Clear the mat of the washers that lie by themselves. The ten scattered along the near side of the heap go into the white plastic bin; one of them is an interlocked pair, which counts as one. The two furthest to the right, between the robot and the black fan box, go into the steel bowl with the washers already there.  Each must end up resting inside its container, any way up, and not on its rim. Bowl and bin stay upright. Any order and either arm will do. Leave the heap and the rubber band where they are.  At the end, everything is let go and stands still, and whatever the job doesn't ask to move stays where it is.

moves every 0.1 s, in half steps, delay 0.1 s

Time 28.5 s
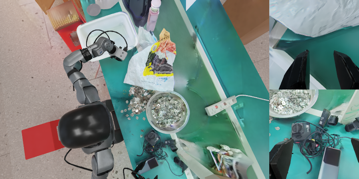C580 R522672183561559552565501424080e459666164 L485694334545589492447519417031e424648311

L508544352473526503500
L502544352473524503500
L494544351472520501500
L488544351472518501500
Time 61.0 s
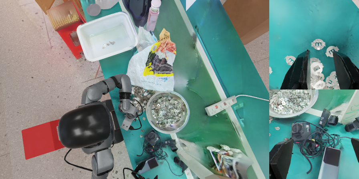C580 R522672183561559552565501424080e459666164 L492717242486597480412497547030e486668293

hold
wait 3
L492512487
L485522476
L485526478
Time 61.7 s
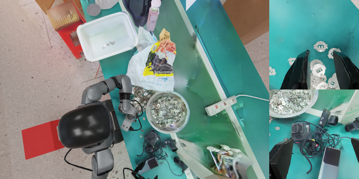C580 R522672183561559552565501424080e459666164 L492718240486597479412498548030e487669292

L492528493
L496528501
L497522503
L500514506
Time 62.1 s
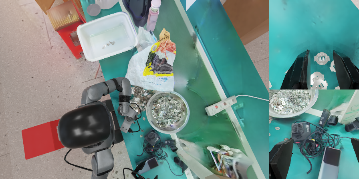C580 R522672183561559552565501424080e459666164 L491722238487597480412498547030e486671290

L500508511
L499506508
L501504509
L502502511
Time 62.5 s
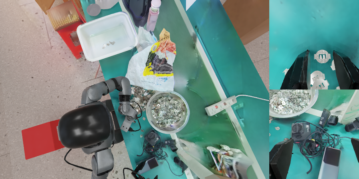C580 R522672183561559552565501424080e459666164 L492723239487597480412498547030e485671291

L499502508
L495506507
L491510507
L490508505499498502471
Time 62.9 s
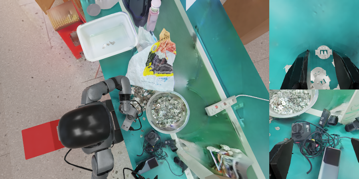C580 R522672183561559552565501424080e459666164 L493723240488597480412499548029e485671292

L490508505501498503471
L490508505501498503481
L490508505501500503481
L490508505501500503481
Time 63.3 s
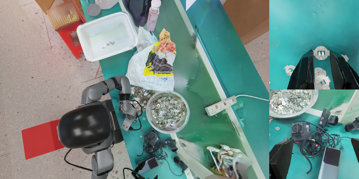C580 R522672183561559552565501424080e459666164 L493723240488597479412500547020e484671293

L490508505
L490508505
L490508505
L490508505
L490508505
L481480500492488512490
L473452492481478519490
L464424511470462530490
L461414531468450535490
L465428573481438536490
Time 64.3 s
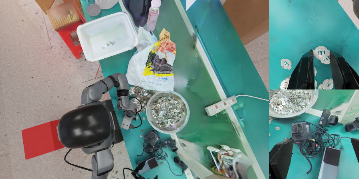C580 R522672183561559552565501424080e459666164 L489715242482592466405494532020e479671298

L474444597490434533490
L483464626505432527490
L490472635513434522490
L494480640522436514490
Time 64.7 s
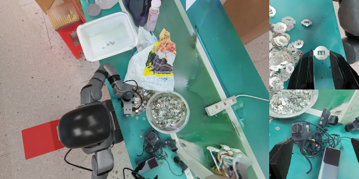C580 R522672183561559552565501424080e459666164 L485707262482588456404476490020e462667311

L499484644528438512490
L500486649531442509490
L501486651531444507490e448424515
L500484653532446505490e459424509
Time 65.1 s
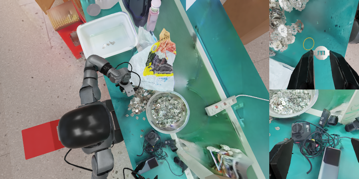C580 R522672183561559552565501424080e459666164 L484705289490594468417474451020e448656317

L503480652531448503490
L505472653531450496490
L508466656531450492490
L510454656531454484490
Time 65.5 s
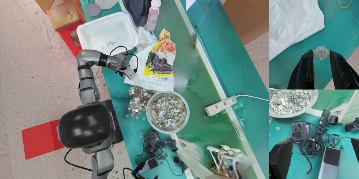C580 R522672183561559552565501424080e459666164 L483702315495599484436485424020e443645318

L507448658533456480490
L500438659536460477490
L496432660539462476490
L473446658541464481490
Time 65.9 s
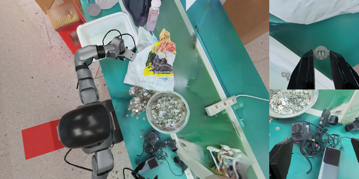C580 R522672183561559552565501424080e459666164 L484694341508600503458506410020e441642317

L454462658542464483490
L430506641536466489490
L414544622530468494490
L404578595525472501490
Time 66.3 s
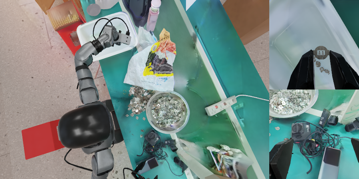C580 R522672183561559552565501424080e459666164 L477692366517595526479529407020e440645317

L400592577524476504490
L408588554523480506490
L417576541521482507490
L435552528519488507490
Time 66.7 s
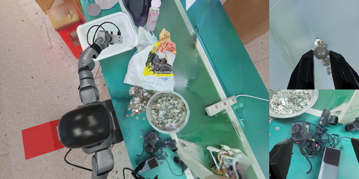C580 R522672183561559552565501424080e459666164 L463709378513591539493540409020e440655316

L448536520514490507490
L464514512510496508519
L475502510504496506519
L482494508504500506514
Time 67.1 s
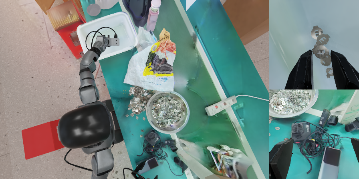C580 R522672183561559552565501424080e459666164 L457716380511588545497546411030e440660315

L483494507502498505500
L483494505502498507500
L483494505502498505500
L486496503
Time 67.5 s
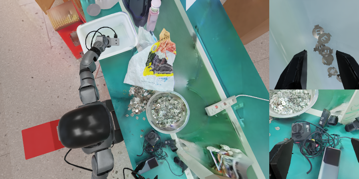C580 R522672183561559552565501424080e459666164 L456716380510588546497547412037e440660315

L492496504
L501494503
L501496503
hold
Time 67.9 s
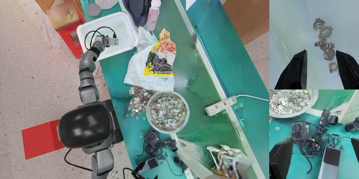C580 R522672183561559552565501424080e459666164 L455716381508588547496547412037e440659315

hold
hold
hold
L516474502498504499490
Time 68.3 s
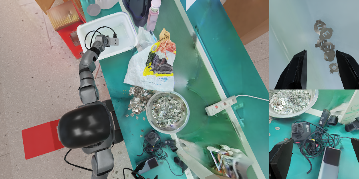C580 R522672183561559552565501424080e459666164 L455716381509588547496547412037e440659315

L535448504496508499490
L569420491491518497494
L591410477487524493500
L609410456484530490500
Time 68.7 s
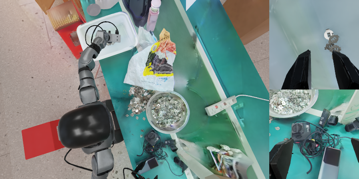C580 R522672183561559552565501424080e459666164 L462705381512589544490545411028e440654316

L614418443483532489500
L615432422482536491500
L611444408482538491500
L604464388479540494500
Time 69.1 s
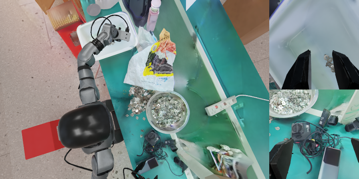C580 R522672183561559552565501424080e459666164 L482690371525591532474538411028e443646318

L601472379477542494500
L588484368478544496500
L575492361479546499500
L561496354481548500500
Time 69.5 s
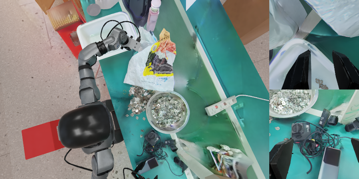C580 R522672183561559552565501424080e459666164 L499686350533594512452528417028e445644318

L556496350481548500500
L543502345482552502500
L534504345485554501500
L520514344488556504500
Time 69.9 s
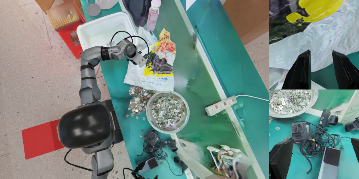C580 R522672183561559552565501424080e459666164 L509685323533594492429519433028e448646318

L516516342489558502500
L507522343492560504500
L499528349495562502500
L489536352499568504500
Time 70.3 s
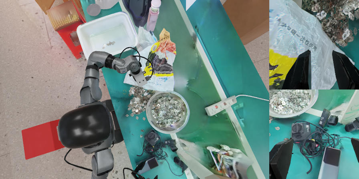C580 R522672183561559552565501424080e459666164 L511688295525593474409513461028e456651318

L482540353501570503500
L476546364506574502500
L469550374508576501500
L464550392509580499500e568516465
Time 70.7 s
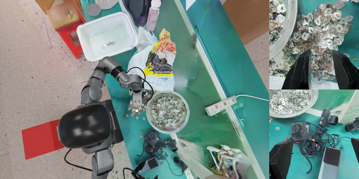C580 R522672183561559552565501424080e459666164 L508696269509594466401510503028e468658313

L461550401510582497500e563510461
L456550416510580497500
L454552426509580499500
L456548446511578500500
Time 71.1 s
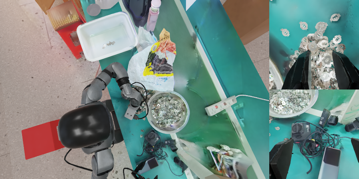C580 R522672183561559552565501424080e459666164 L500705253492595471413508549028e478661307

L459546455511580500500
L463542472512570502500
L469536485512562502500
L481524493510544501500e531486473
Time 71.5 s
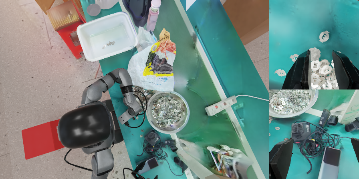C580 R522672183561559552565501424080e459666164 L492714247479596483442502581028e485663300

L487516495506534500500e527482478
L492508493504520501500
L491502490499512502500
L500494489498506499500
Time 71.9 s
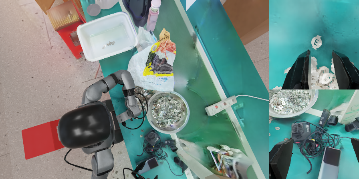C580 R522672183561559552565501424080e459666164 L490718248476597492456497590028e488662297

L502492488497506497500
L502492488497506497500
L502492488497506497500
L500494489
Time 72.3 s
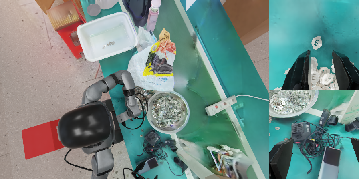C580 R522672183561559552565501424080e459666164 L490718247476597492457497590028e488662297

L500496494
L499496496
hold
hold
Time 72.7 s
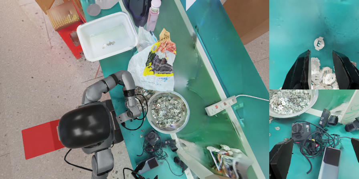C580 R522672183561559552565501424080e459666164 L489717246476597491459498591028e489662296

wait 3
L496512499
L495522496
L492526497
L494526500
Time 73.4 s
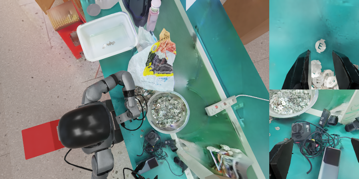C580 R522672183561559552565501424080e459666164 L489718246476597491459499591028e489662296

L494522500
L494522500
L494520504
L495520509
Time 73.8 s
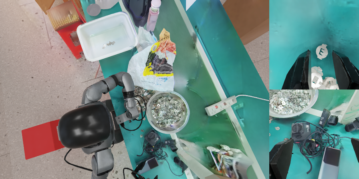C580 R522672183561559552565501424080e459666164 L488722245477597491459499591028e488664295

L495516507502498501473
L497512508502500501473
L498508506502500501487
L498508506502500501487
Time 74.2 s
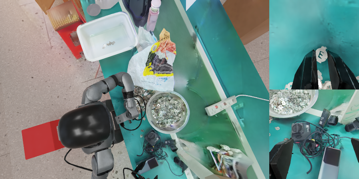C580 R522672183561559552565501424080e459666164 L488723245477597491459499591014e488665295

L498508506502498501487
L498508506
L498506506
L498508506
L498508506
L498508506
L496484499501482504490
L493462491500464506490
L486444493498444512490
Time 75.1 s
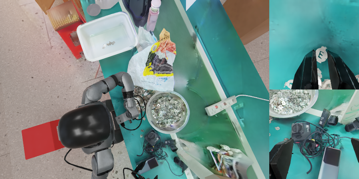C580 R522672183561559552565501424080e459666164 L488721245477597490454499589014e487665296

L481440500498430518490
L482448519498424523490
L483456530500422523490
L485466548504422525490
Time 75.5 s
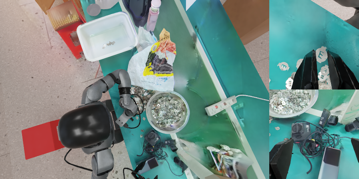C580 R522672183561559552565501424080e459666164 L486712246474594479422493562014e483665300

L487472555506422524490e454488545
L492480569507422522490e445484548
L493484574508424520490
L497488584509422516490
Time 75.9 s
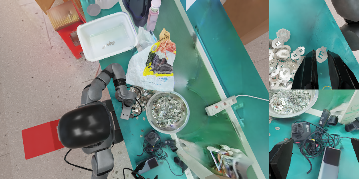C580 R522672183561559552565501424080e459666164 L485707257474592470404479518014e474663308

L501488592512422513490
L506488608516424510490
L507486617519424507490
L510484633524424504490
